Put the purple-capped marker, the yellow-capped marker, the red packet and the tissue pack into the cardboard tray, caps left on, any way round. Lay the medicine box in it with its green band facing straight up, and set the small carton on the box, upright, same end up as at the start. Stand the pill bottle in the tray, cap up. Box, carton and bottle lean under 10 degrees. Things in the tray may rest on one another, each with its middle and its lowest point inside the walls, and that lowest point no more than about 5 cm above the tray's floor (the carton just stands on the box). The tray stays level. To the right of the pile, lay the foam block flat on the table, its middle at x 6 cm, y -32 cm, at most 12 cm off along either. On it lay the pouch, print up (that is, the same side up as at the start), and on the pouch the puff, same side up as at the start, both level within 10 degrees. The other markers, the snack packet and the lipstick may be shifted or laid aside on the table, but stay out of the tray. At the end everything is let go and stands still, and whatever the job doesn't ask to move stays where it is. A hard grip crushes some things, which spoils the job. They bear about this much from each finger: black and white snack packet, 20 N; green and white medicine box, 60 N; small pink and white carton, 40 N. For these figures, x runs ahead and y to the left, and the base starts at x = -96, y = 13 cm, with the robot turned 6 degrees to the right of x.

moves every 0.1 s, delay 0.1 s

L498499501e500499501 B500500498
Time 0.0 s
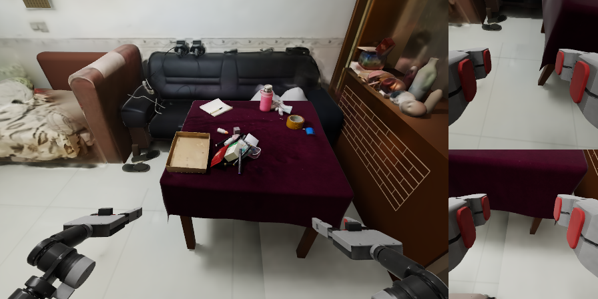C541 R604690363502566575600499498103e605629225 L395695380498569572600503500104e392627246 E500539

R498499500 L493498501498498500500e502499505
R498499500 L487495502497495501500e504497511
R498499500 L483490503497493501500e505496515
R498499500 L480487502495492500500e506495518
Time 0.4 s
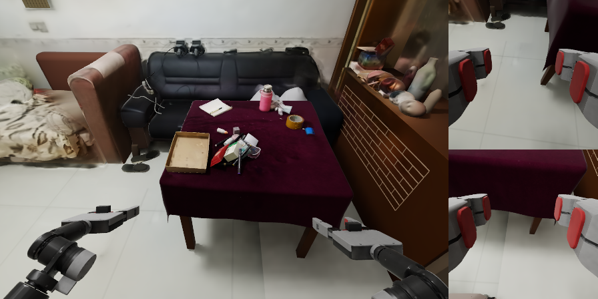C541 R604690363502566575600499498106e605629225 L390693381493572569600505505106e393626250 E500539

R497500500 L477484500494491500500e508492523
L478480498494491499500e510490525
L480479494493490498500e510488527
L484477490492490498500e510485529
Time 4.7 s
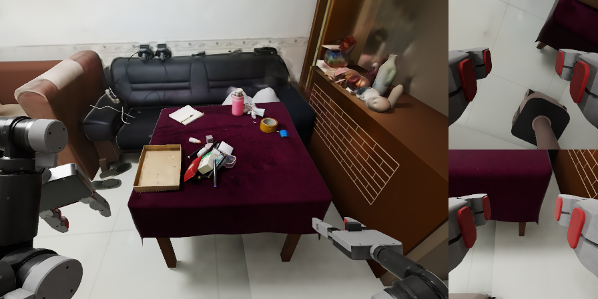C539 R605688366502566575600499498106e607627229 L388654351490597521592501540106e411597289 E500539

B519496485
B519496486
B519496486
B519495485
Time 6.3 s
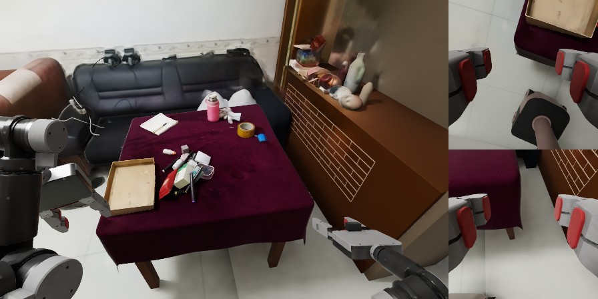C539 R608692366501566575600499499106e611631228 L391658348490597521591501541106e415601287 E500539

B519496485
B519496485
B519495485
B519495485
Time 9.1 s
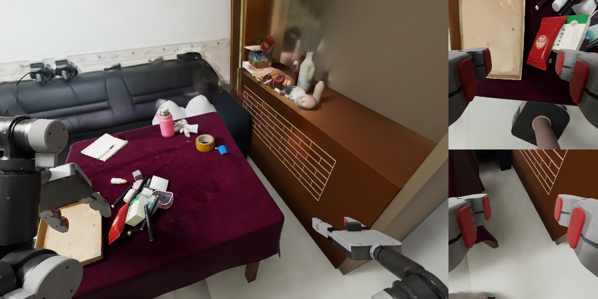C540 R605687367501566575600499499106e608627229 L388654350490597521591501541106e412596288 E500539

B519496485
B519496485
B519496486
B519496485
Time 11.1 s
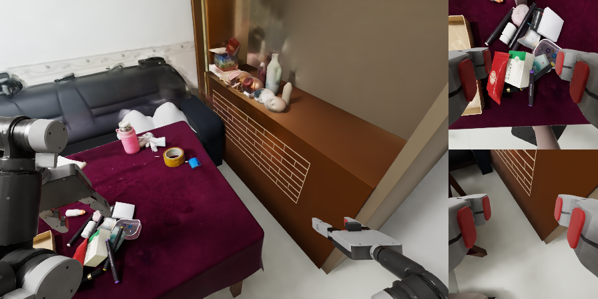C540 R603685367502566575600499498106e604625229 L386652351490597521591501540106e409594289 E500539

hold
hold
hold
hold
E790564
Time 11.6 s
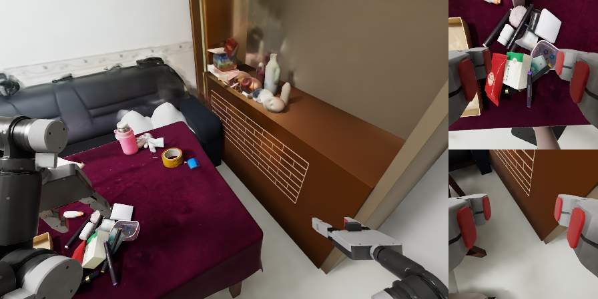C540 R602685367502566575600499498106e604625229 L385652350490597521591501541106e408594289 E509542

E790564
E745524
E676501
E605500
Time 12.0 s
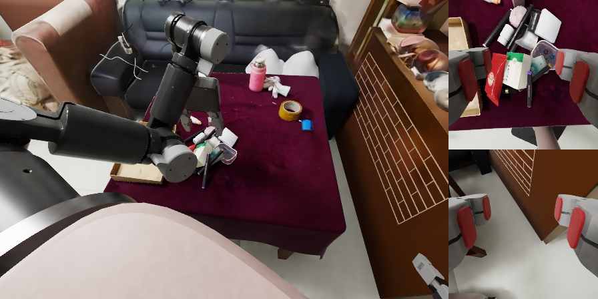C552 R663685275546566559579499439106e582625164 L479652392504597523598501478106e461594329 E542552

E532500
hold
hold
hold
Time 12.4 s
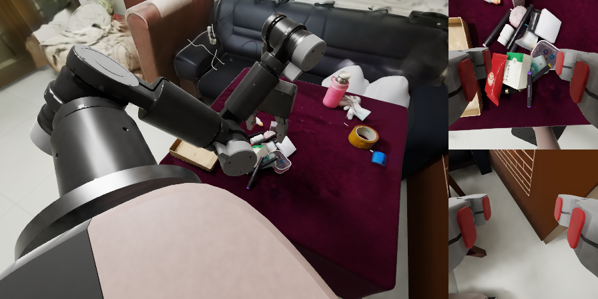C552 R672686212564566539552499415106e557625136 L542652386512597520583501445106e502596333 E558552

L499504498e499501500
L495514491500499501500e495510493
L491527482500499503500e490521483
L487537472500499503500e484529475
L484541463500498502500e478533468
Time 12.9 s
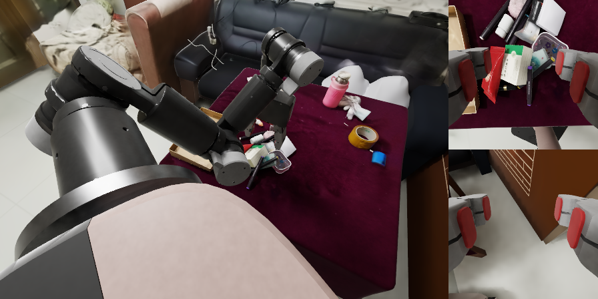C552 R672686212564566539552499415106e557625136 L539662379509597520584503446106e498602326 E558552

L483542455498498501500e474532464
L483538453497498500500e474526465
L483532456496497500500e475520467
L485524463496498500500e480514474
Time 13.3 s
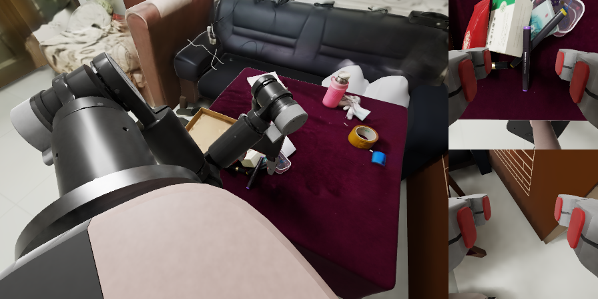C552 R672686212564566539552499415106e557625136 L532678360508598517587502450106e489613314 E558552

L491513477498499500500e487508484
L497505491e495503493
L500501498
hold
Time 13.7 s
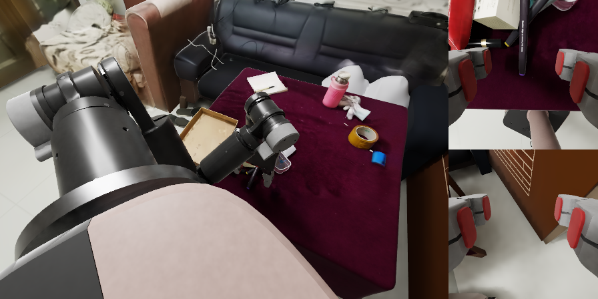C552 R672686212564566539552499415106e557625136 L530681355508598516587500451106e485616308 E558552

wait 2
L500504501500499500460
L500507502499499500460
L499508501499500500472e490506512
L500507501500500500468e488507514
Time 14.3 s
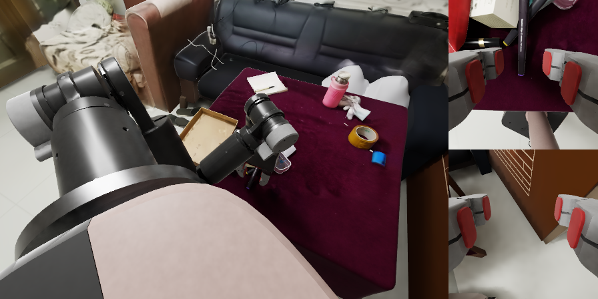C552 R672686212564566539552499415106e557625136 L530683355509599514588499452034e484617309 E558552

L499506503
L500505502
L500505501
L500505501500500500506e492504509
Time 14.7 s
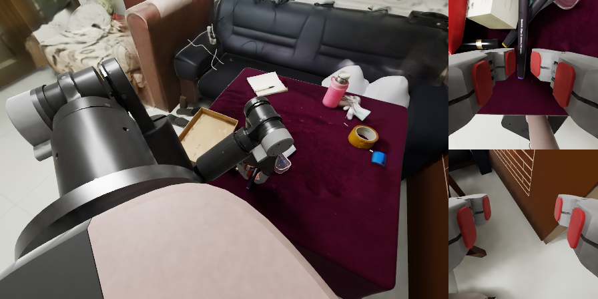C552 R672686212564566539552499415106e557625136 L531685356509598515587500451037e481619313 E558552

L500504500e492504511
L500503502
L500504501500500500506
L500503501
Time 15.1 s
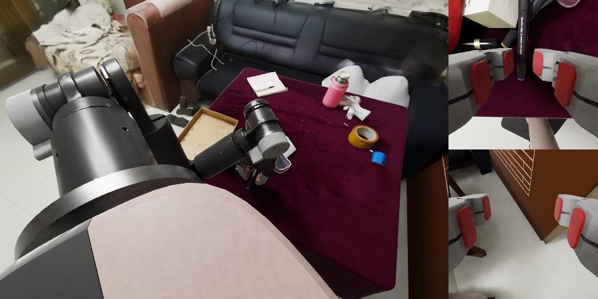C552 R672686212564566539552499415106e557625136 L531687356509598515587499451031e479620315 E558552

L500503500
L500503500
L500502500e495502507
L500502501500500500506e494502508
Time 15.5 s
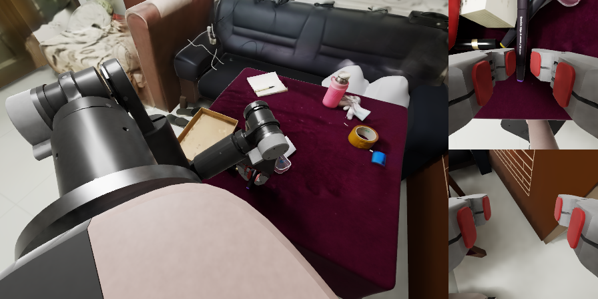C552 R672686212564566539552499415106e557625136 L531689356509599515588499452037e478620315 E558552

L499502502
L500502500
L500502500500500500505
L500502501
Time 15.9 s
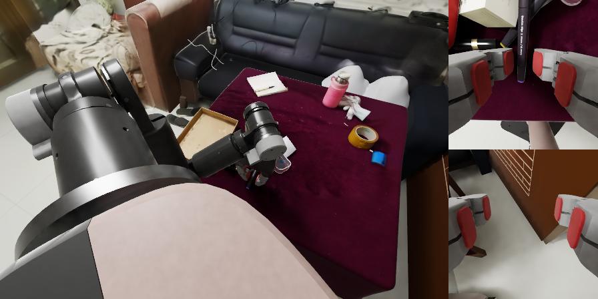C552 R672686212564566539552499415106e557625136 L531689356509598515587499451032e477620317 E558552

L500502500
L500502500
L500502500
L500502501500500500505
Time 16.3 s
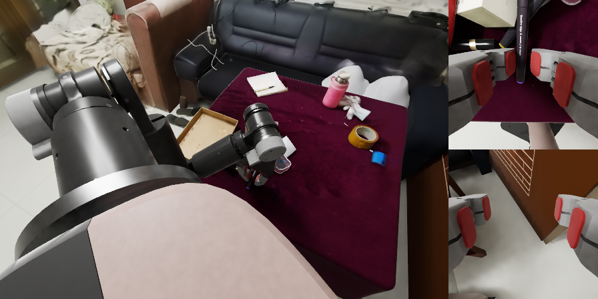C552 R672686212564566539552499415106e557625136 L531690356509598515587499451037e476621317 E558552

Le497501505
Le497501505
L500499500500500500507
hold
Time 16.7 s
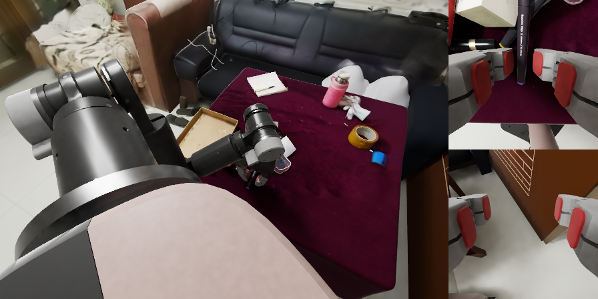C552 R672686212564566539552499415106e557625136 L531691356509599515587500451033e476621318 E558552

hold
L500500500500500500506
hold
hold
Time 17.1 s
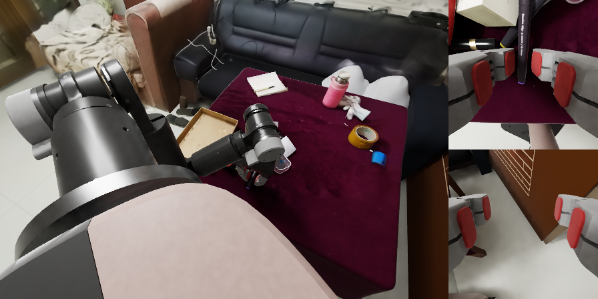C552 R672686212564566539552499415106e557625136 L531691356509599515587500451035e476621318 E558552

hold
hold
hold
hold
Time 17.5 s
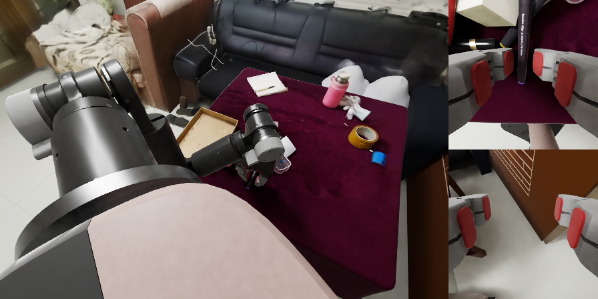C552 R672686212564566539552499415106e557625136 L531691356509599515587500451035e476621318 E558552

hold
L500500500500500500506
hold
hold
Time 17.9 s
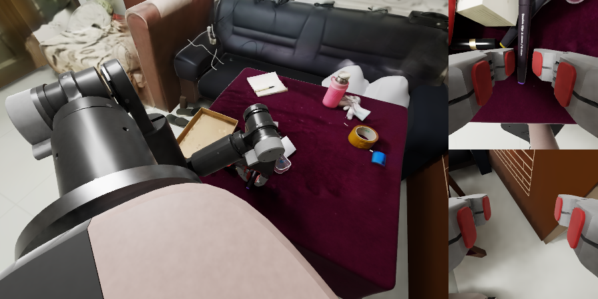C552 R672686212564566539552499415106e557625136 L531691356509599515587500451031e476621318 E558552

L500500500500500500506
hold
L500499500500500500479
L500499500500500500479
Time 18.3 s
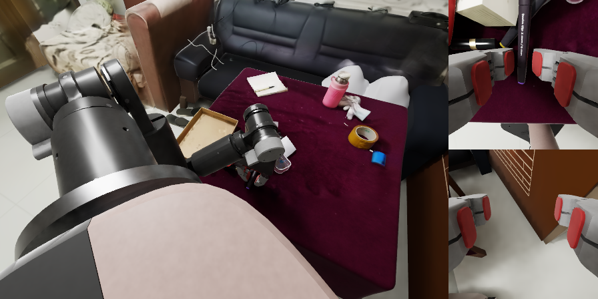C552 R672686212564566539552499415106e557625136 L531691356509599515587500451019e476621318 E558552

hold
L500500500500500500510
hold
hold
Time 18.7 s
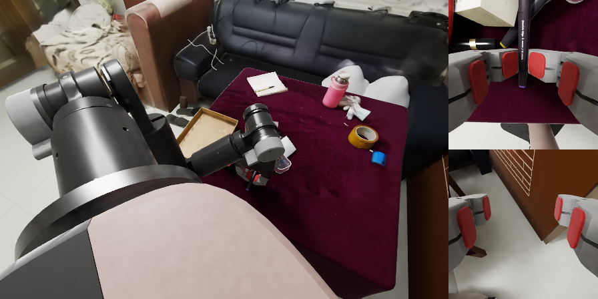C552 R672686212564566539552499415106e557625136 L531691356509599515587499452011e476621318 E558552

L500497500
L500494500
L500487500
L501481500
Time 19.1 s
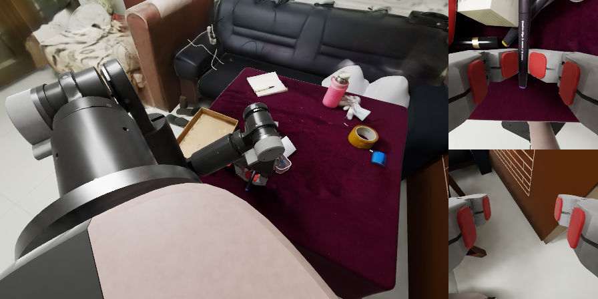C552 R672686212564566539552499415106e557625136 L529689356508599514588500452010e478619320 E558552

L492470507493499503500
L481461513486497507500
L479458516485496507500
L480457518485496507500
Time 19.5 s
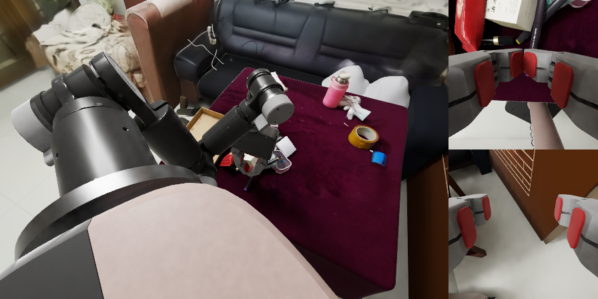C552 R672686212564566539552499415106e557625136 L523674359499600498589500454010e487612328 E558552

L500500500500500500500
L500500500500500500500
L491493496494500503500
L499494503
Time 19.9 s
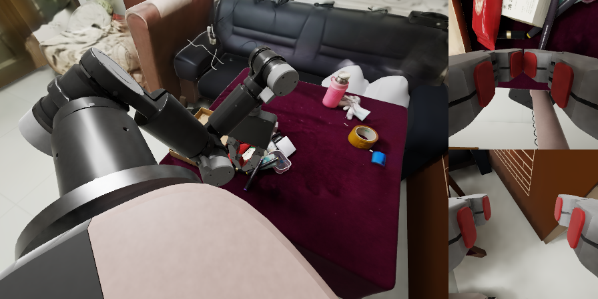C552 R672686212564566539552499415106e557625136 L521669362496600493590500456010e491606335 E558552

hold
hold
hold
L503504497503501499526
L507507494506502497526
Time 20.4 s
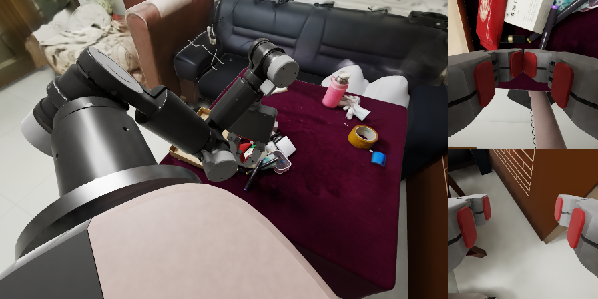C552 R672686212564566539552499415106e557625136 L521670361497600494589500455027e491606335 E558552

L508509492506502496509
L508509492506502497500
L508509492505502497500
L508509492505502497500
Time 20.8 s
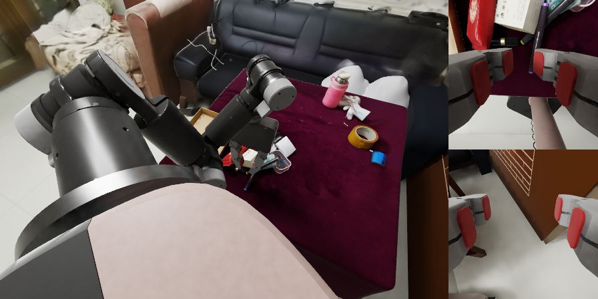C552 R672686212564566539552499415106e557625136 L524674359502600503588500452035e488612328 E558552

L508509492506502497500
L508509491506502497505
L508509491506502497500
L508508492506502497500
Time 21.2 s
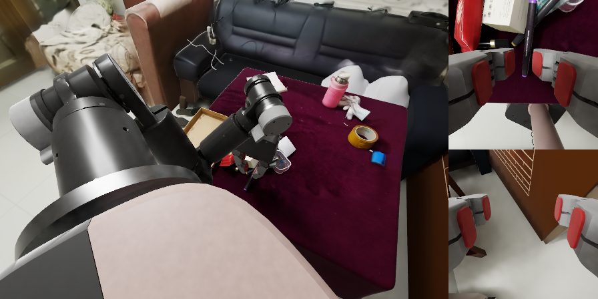C552 R672686212564566539552499415106e557625136 L528677356507599513587500450031e484616321 E558552

L504510496503501498506
L500511499
L499510501
L500510502
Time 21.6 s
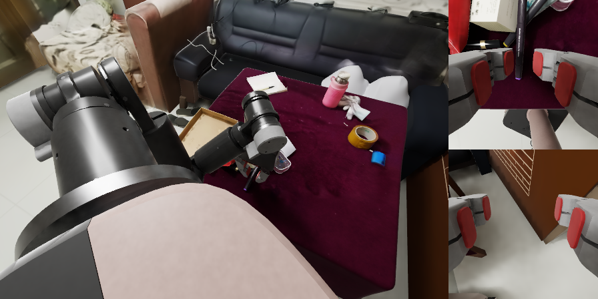C552 R672686212564566539552499415106e557625136 L530681355510598515586499449035e480619318 E558552

L500509502
L500508501500500500505
L500507501
L500505501
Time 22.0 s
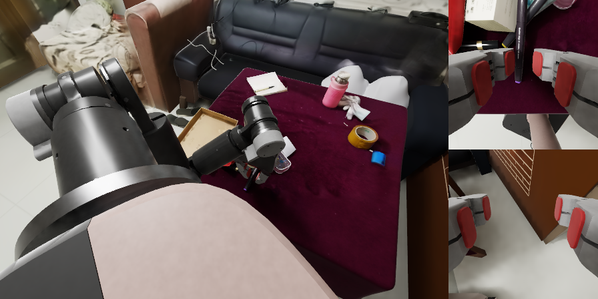C552 R672686212564566539552499415106e557625136 L531684355510598515586499449029e478620318 E558552

L500504501500500501507
L500505501
L500505500
L500504500
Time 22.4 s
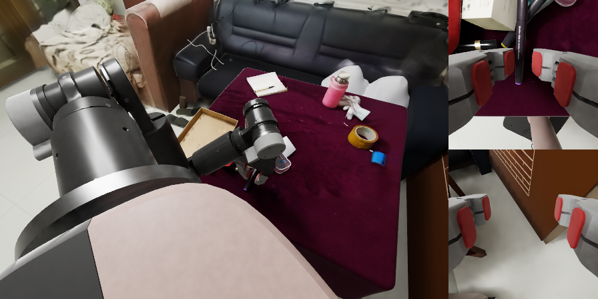C552 R672686212564566539552499415106e557625136 L531686356509598515586500449036e477620318 E558552

L500504501
L500504501500500500505
L500503501
L500503500
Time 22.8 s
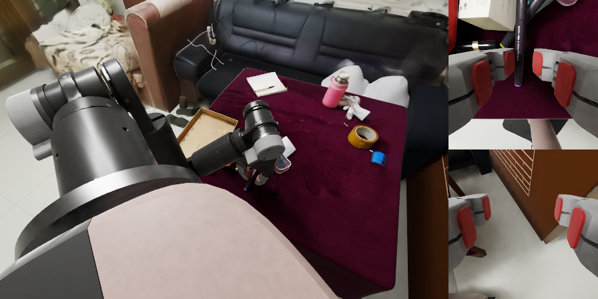C552 R672686212564566539552499415106e557625136 L531688356509598515586500449030e477620318 E558552

L499503500500500500507
L499502500
L500502501
L501502501500500500505
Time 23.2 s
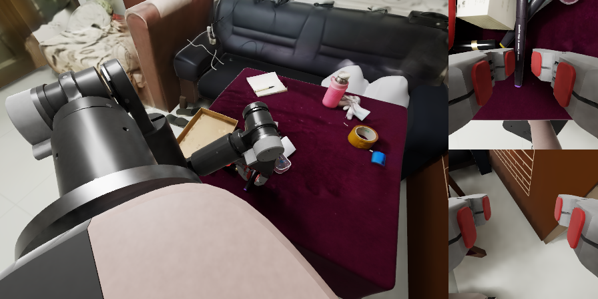C552 R672686212564566539552499415106e557625136 L531689356509598515586500449036e476621318 E558552

L500503500
L500502500
L499502501
L500502501
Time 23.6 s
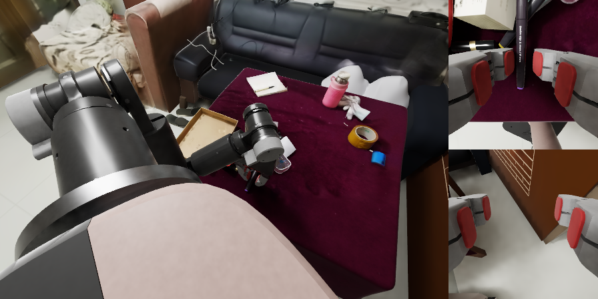C552 R672686212564566539552499415106e557625136 L531690356509598515586500449030e476621318 E558552

L500503500500499500505
L500503500
hold
L500500500500500500505
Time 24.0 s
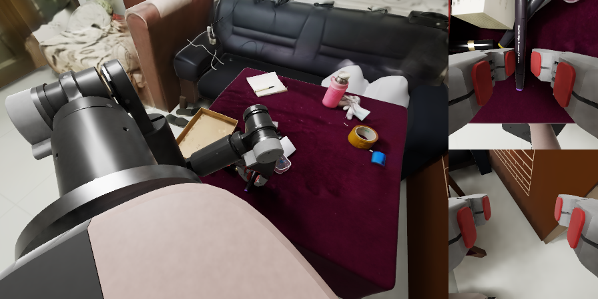C552 R672686212564566539552499415106e557625136 L531691356509598515586500450036e475621318 E558552

hold
hold
hold
hold
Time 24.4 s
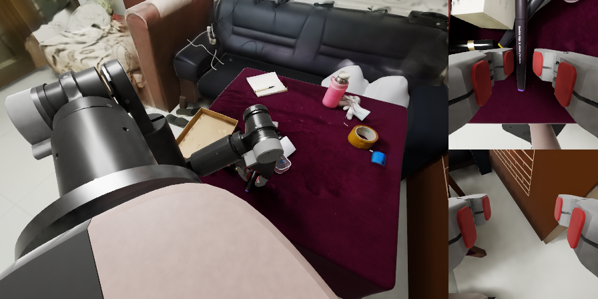C552 R672686212564566539552499415106e557625136 L531691356509598515586500450030e475621318 E558552

hold
hold
hold
L500500500500500500505
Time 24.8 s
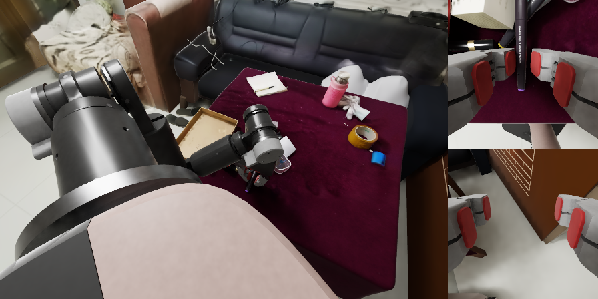C552 R672686212564566539552499415106e557625136 L531691356509598515586500450036e475621318 E558552

hold
hold
L500500500500500500507
hold
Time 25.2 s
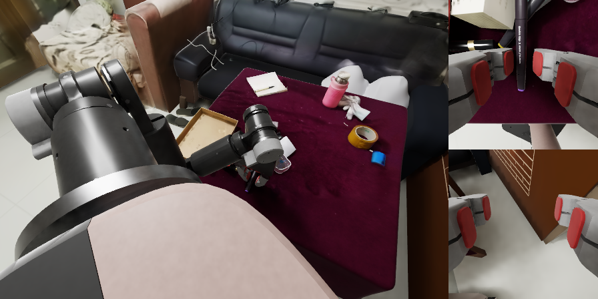C552 R672686212564566539552499415106e557625136 L531691356509598515586500450032e475621318 E558552

hold
hold
hold
hold
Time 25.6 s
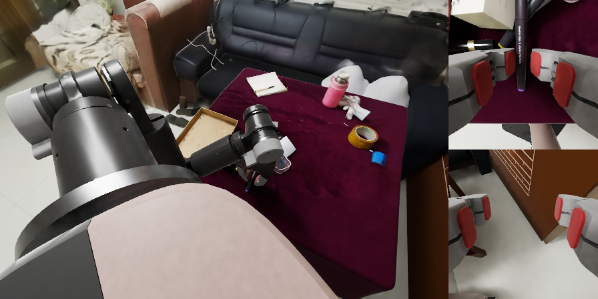C552 R672686212564566539552499415106e557625136 L531691356509598515586500450037e475621318 E558552

hold
hold
L500500500500500500506
hold
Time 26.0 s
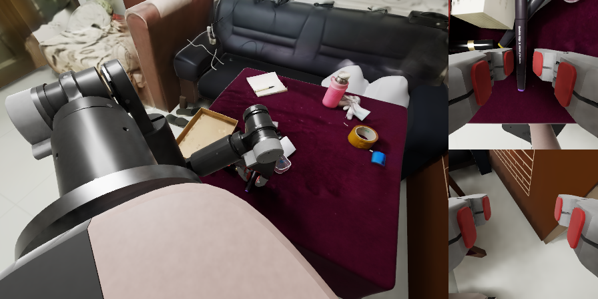C552 R672686212564566539552499415106e557625136 L531691356509598515586500450033e475621318 E558552

hold
L500500500500500500505
hold
hold
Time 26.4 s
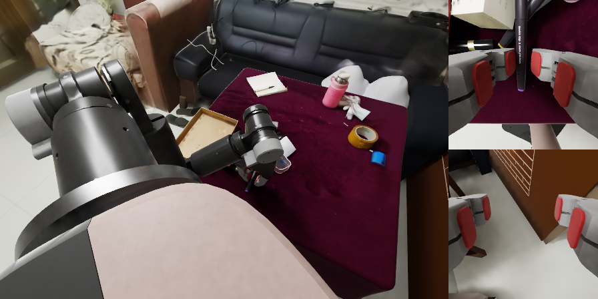C552 R672686212564566539552499415106e557625136 L531691356509598515586500450035e475621318 E558552

hold
hold
L499500500500500500506
hold
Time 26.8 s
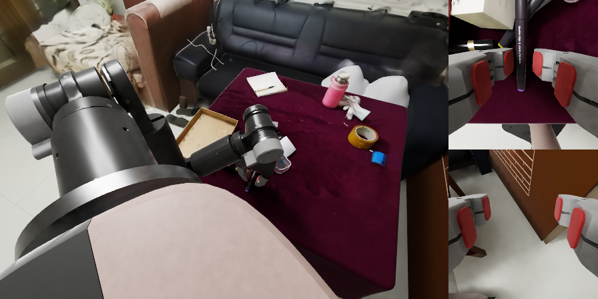C552 R672686212564566539552499415106e557625136 L531691356509598515586500450035e475621318 E558552

hold
L500500500500500500505
hold
hold
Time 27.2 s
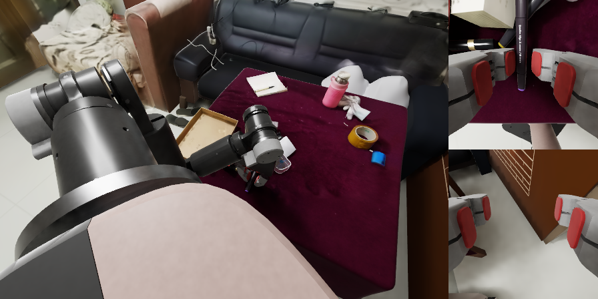C552 R672686212564566539552499415106e557625136 L531691356509598515586500450034e475621318 E558552

hold
hold
hold
hold
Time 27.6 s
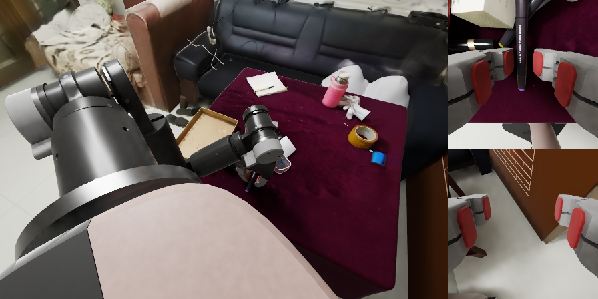C552 R672686212564566539552499415106e557625136 L531691356509598515586500450035e475621318 E558552

hold
L500500500500500500507
hold
hold
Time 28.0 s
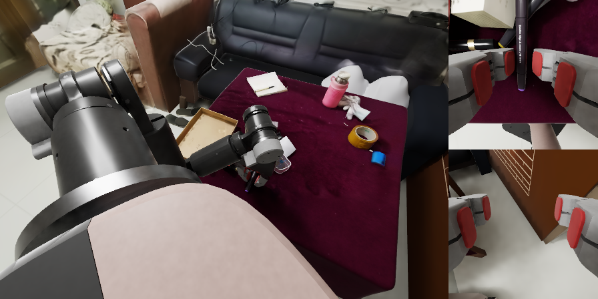C552 R672686212564566539552499415106e557625136 L531691356509598515586500450031e475621318 E558552

L500500500500500500506
hold
hold
L500500500500500500505
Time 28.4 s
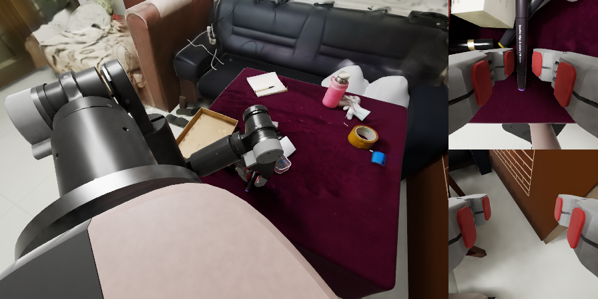C552 R672686212564566539552499415106e557625136 L531691356509598515586500450036e475621318 E558552

hold
hold
hold
hold
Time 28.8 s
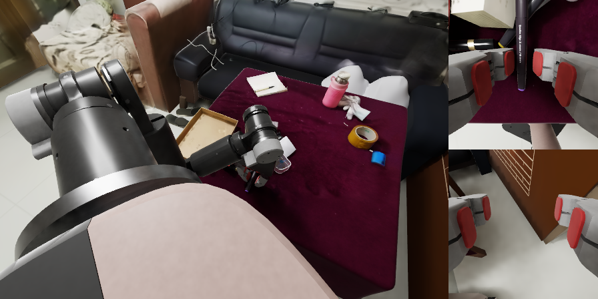C552 R672686212564566539552499415106e557625136 L531691356509598515586500450030e475621318 E558552

L500500500500500500505
hold
hold
L500500500500500500482
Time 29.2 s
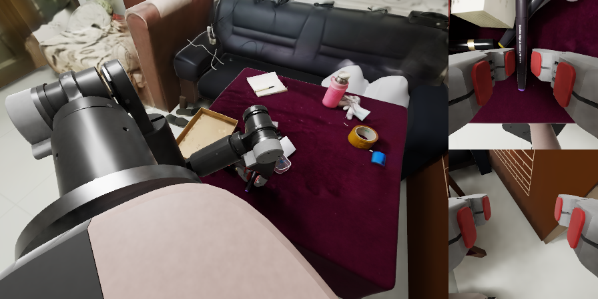C552 R672686212564566539552499415106e557625136 L531691356509598515586500450036e475621318 E558552

L500500500500500500475
hold
L500500500500500500510
hold
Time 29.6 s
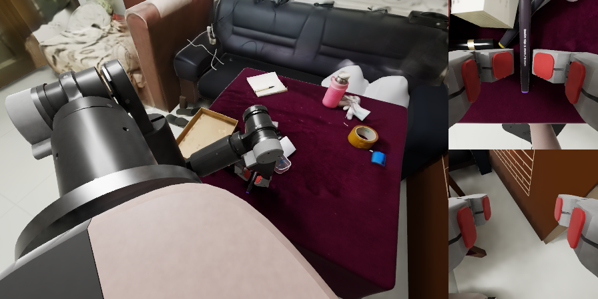C552 R672686212564566539552499415106e557625136 L531691356509598515586500450011e475621318 E558552

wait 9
L500499500
hold
L501497500
L500494500
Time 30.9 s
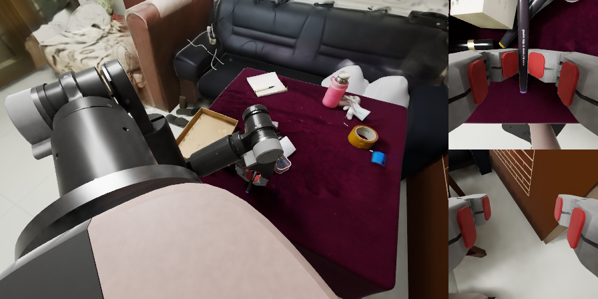C552 R672686212564566539552499415106e557625136 L530691356509598515586500450011e476621318 E558552

L500487500
L501481500
L494474506493499503500
L487469511486497507500
